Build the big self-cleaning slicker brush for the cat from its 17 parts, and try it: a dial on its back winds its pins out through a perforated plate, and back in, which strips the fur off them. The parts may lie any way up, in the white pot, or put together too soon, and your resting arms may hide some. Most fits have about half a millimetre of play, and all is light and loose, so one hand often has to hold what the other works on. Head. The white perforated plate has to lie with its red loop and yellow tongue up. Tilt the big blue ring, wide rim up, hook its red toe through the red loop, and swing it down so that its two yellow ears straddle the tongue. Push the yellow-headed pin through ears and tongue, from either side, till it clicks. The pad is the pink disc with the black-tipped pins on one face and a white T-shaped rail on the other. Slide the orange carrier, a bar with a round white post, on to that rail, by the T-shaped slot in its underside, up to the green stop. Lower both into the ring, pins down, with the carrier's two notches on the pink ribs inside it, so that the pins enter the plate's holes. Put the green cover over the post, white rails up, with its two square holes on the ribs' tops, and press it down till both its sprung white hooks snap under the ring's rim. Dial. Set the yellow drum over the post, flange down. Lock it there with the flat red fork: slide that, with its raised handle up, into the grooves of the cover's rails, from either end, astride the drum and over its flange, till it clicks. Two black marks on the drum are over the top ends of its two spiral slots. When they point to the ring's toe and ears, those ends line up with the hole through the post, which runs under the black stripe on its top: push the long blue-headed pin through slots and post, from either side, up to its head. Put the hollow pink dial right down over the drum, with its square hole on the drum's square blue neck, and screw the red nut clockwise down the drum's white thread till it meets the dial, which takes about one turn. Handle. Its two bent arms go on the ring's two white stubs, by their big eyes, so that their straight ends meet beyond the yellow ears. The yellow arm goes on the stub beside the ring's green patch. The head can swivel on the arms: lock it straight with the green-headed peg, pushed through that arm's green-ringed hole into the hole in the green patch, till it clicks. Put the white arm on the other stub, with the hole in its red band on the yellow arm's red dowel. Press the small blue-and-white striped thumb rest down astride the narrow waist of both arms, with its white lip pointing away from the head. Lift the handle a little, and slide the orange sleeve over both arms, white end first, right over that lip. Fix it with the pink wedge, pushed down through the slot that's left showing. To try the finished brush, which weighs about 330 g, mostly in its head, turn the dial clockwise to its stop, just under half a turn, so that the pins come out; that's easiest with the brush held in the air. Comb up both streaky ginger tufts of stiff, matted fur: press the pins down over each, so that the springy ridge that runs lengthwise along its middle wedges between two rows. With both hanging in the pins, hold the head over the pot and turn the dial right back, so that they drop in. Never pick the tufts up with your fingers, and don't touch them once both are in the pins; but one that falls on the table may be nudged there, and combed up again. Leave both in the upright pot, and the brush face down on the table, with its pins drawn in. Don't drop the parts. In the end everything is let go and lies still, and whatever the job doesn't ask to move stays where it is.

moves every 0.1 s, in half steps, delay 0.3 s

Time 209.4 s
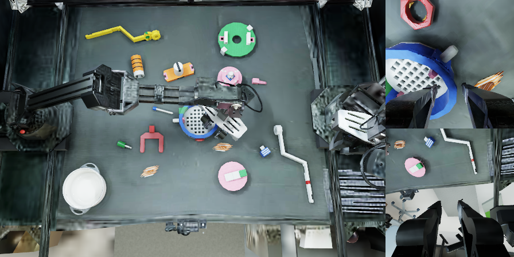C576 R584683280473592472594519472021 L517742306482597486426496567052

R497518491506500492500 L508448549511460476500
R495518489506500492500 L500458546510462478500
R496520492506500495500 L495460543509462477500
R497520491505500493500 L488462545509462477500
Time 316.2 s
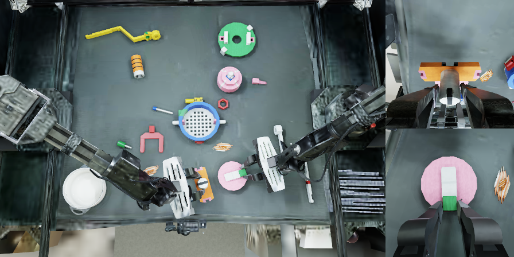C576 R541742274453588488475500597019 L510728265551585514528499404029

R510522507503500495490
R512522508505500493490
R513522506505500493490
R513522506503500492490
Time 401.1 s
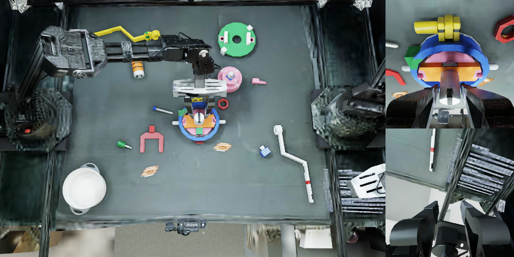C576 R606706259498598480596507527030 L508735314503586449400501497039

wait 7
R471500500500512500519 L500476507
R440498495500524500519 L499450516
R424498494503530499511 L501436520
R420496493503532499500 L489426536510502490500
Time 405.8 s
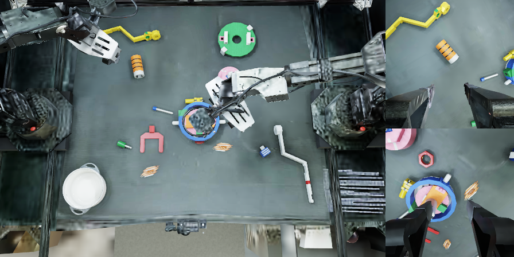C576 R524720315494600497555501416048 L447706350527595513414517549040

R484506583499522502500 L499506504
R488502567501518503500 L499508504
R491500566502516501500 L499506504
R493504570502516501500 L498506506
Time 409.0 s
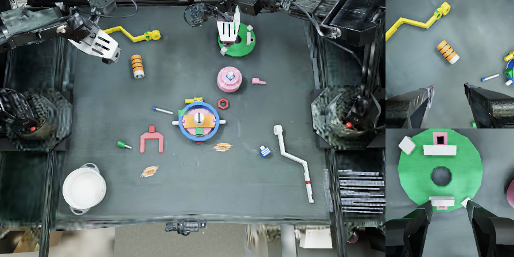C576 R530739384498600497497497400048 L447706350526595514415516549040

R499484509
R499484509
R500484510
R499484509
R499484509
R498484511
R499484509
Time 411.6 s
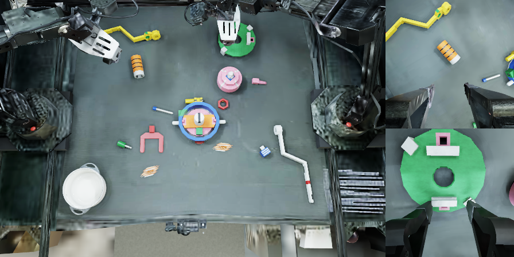C576 R530739385498600497496497400048 L447707350526596514414516549040

R500504507
R502502504
R503500502
R505498503
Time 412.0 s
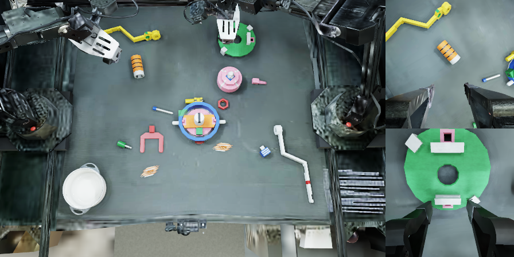C576 R529740386496600499496499400048 L447707350526596514414516549040

hold
R505498503
hold
hold
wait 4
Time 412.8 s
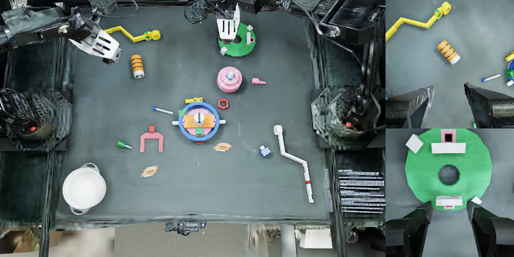C576 R530740386497600499495499400048 L447707350526596514414516549040

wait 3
R499500497499498497500
R497502493
R496500495
R494502498
R493502495
R495502497
R493500495
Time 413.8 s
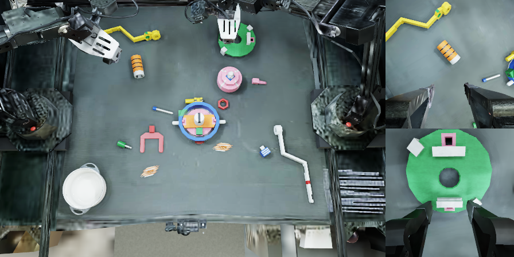C576 R531740386498600499495499400048 L447707350526596514414516549040

R495502497
R494500498
R494502498
R495500497
R493502495
R495500497
R495504497
R495502497
R495500497
R494500498
R493500495
R492500497
R495502497
R493500495
R495502497
R495500497
R493500495
R495502497
R492500497
R496500499
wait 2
R494504501
R493506500
R493504500
R494504498
R494502501
R498500503
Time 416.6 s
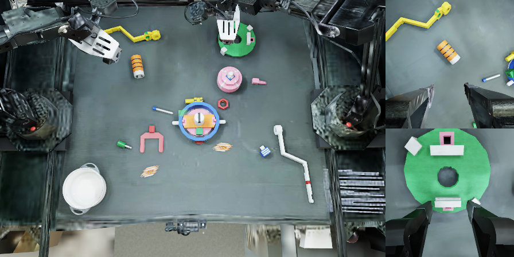C576 R530740386498600499495499400048 L447707350526596514414516549040

R498500503
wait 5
R499500504
hold
R500504500
R500510500
R500514500
R502514501
R503516499
R504516498
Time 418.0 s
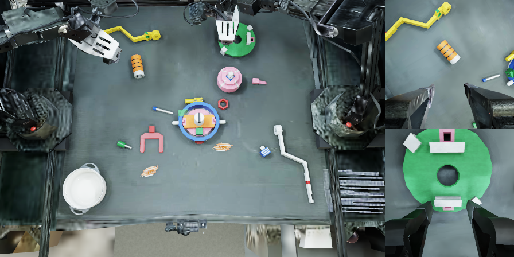C576 R529741386498600500495499400048 L447707350526596514414516549040

R504512498
R508508496
R508506496
R507508493
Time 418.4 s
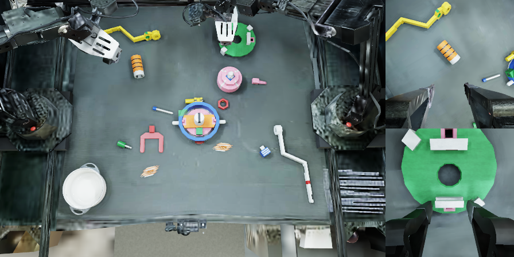C576 R529743386497600500495500400048 L447707350526596514414516549040

R508506496
R509506494
R509508494
R508506496
R509506494
R509506494
R508504496
R508506496
R508506496
R508506496
R508506496
R509506494
R508504496
R506504495
R505504496
R505502496
R505502496
R505502496
R506502499
R504502498
R504502498
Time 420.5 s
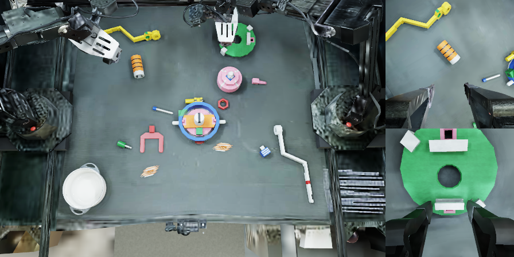C576 R529744386498600500495500400048 L447707350526596514414516549040

R504502498498500499460
R504502498498500499460
R502502497498500499462
R499502497500500500462
R500500500500500500462
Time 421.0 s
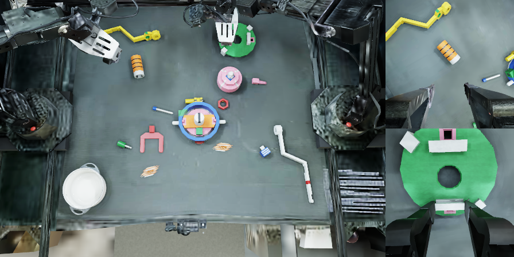C576 R529744386498600500495499400040 L447707350526596514414516549040

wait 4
R501466498
R500428500
R483400486
R461382475504498505490
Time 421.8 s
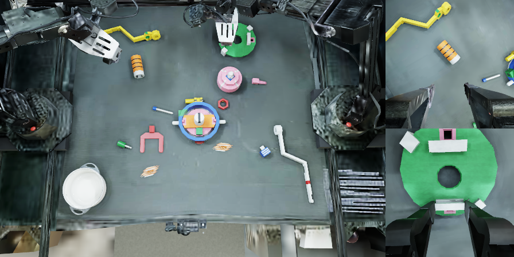C576 R530744385499600499495499400040 L447707350526596514414516549040

R445406457505498506490
R434434440505496506490
R432450436505496506490
R436456438504496505490
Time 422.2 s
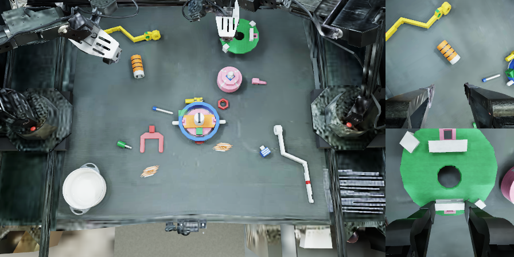C576 R528730381501600497494497400040 L447707350526596514414516549040

R441456437504496505490
R443460439504496505490
R446464434504496505490
R448466430502496504490
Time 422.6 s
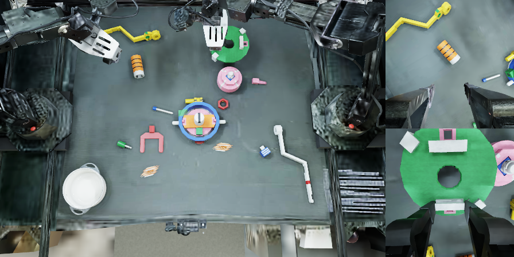C576 R518725370501600498496498400040 L447707350526596514414516549040

R450470429
R452468428
R455474425
R457474424502496504490
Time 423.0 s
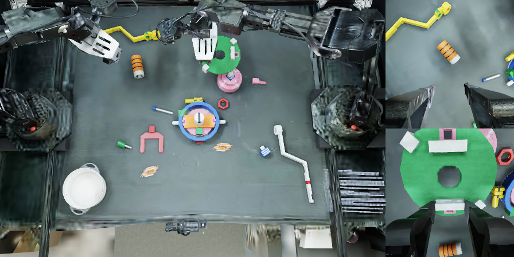C576 R511721358500600499498499400040 L447707350526596514414516549040

R461472422501496506490
R464472419501496506490
R465472420
R468472420
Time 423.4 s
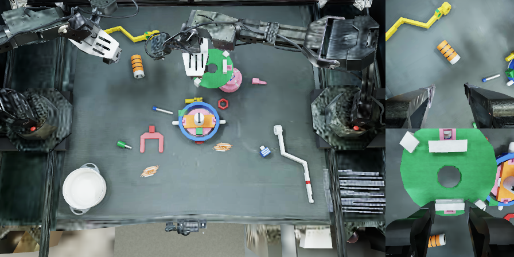C576 R505718345500600499499499400040 L447707350526596514414516549040

R472472417501496503490
R474472419
R477478414
R479484415502496504490
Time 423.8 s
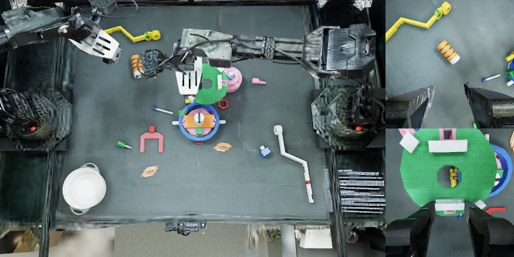C576 R501715331500600499500499400040 L447707350526596514414516549040

R481488421502496504490
R483506447
R489522473
R490530490
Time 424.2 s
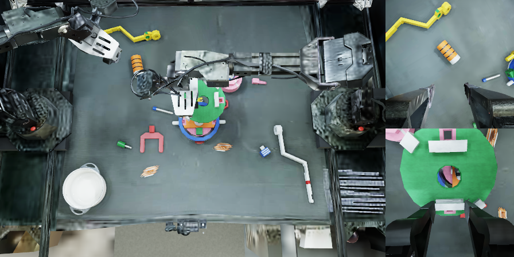C576 R499713317501600499502499400040 L447707350526596514414516549040

R493530495
R495526497
R497520498
R498518496
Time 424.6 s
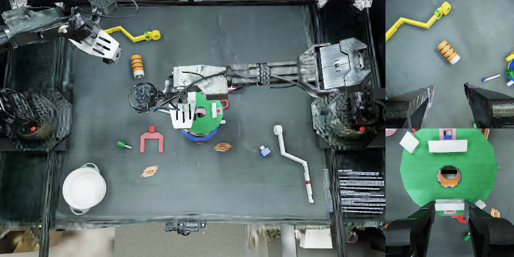C576 R498718314499600499502499400040 L447707350526596514414516549040

R497516498
R497516498
R497516498
R497512498
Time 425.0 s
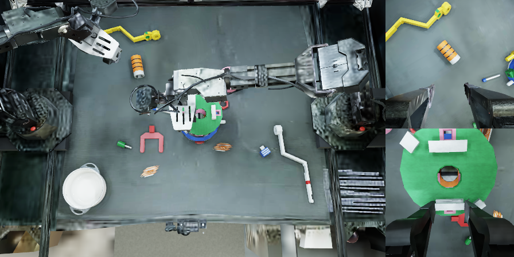C576 R498721314499600499502499400040 L447707350526596514414516549040

R498506496
R497502498
R497500498
hold
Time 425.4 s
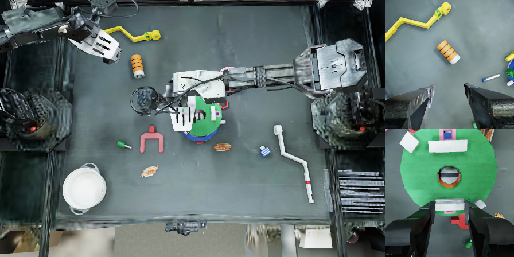C576 R498723314499600499502499400040 L447707350526596514414516549040

R498500496
R497498498
R497498498
R497498498
R497498498
R498498496
R497498498
R497498498
R497498498
R497498498
R497498498
R498500496
R498498496
R498498496
R498498496
hold
hold
hold
R497496498
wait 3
R497504501
R499510502499502502490
R501514503
R502518504
R505518503500502500490
R502518504
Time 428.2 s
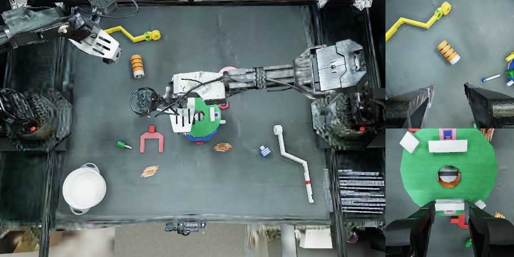C576 R497724313498600499502499400040 L447707350526596514414516549040

R504514505
R505508503
R504506505
R504506505
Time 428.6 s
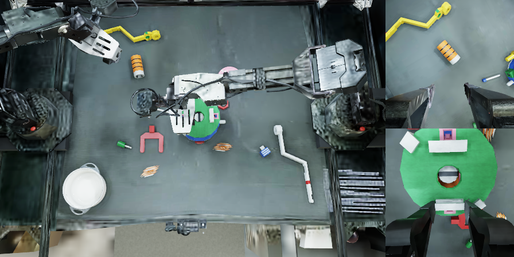C576 R496726313497600499501499400040 L447707350526596514414516549040

R505506503
R505504506
R504504505
R505504503
R505506503
R505506503
R504504505
R504504505
R504504505
R505506506
R505506506
R505504503
R504504505
R504504505
R505504503
R505504506
R505506503
R502502504
R502502504
R501502506
